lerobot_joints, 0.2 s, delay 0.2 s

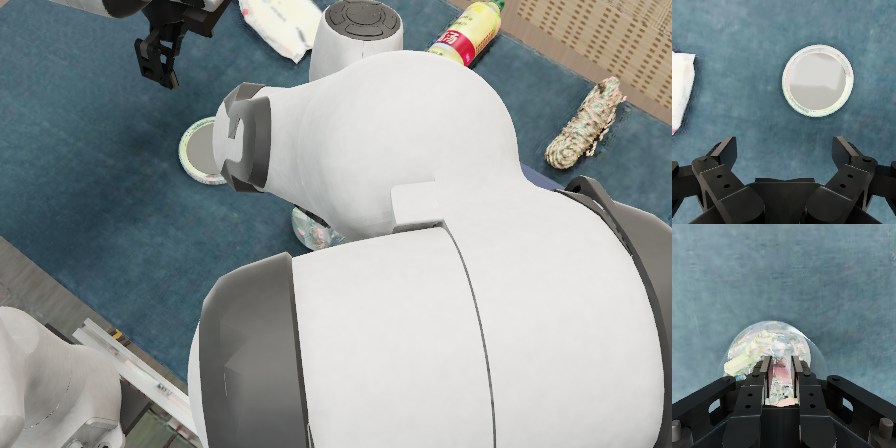R joints 43 23 0 -125 10 142 84, 381 121 58, -14 1 -99, -99 8 15, 18. L joints -26 -1 43 -148 2 147 51, 425 381 131, 0 0 -100, -98 -17 0, 85. Camera 55 -116 902, 34 24 -91, 58 -82 0
{"right_j1.pos": 43.4, "right_j2.pos": 22.9, "right_j3.pos": -0.5, "right_j4.pos": -125.4, "right_j5.pos": 10.3, "right_j6.pos": 142.0, "right_j7.pos": 84.0, "right_grip.pos": 21, "left_j1.pos": -25.8, "left_j2.pos": -1.2, "left_j3.pos": 43.3, "left_j4.pos": -147.8, "left_j5.pos": 1.6, "left_j6.pos": 146.8, "left_j7.pos": 51.1, "left_grip.pos": 100}

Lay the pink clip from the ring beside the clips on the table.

{"right_j1.pos": 44.3, "right_j2.pos": 21.6, "right_j3.pos": -1.2, "right_j4.pos": -125.9, "right_j5.pos": 9.7, "right_j6.pos": 142.7, "right_j7.pos": 88.0, "right_grip.pos": 22, "left_j1.pos": -25.8, "left_j2.pos": -1.2, "left_j3.pos": 43.3, "left_j4.pos": -147.8, "left_j5.pos": 1.6, "left_j6.pos": 146.8, "left_j7.pos": 51.1, "left_grip.pos": 100}
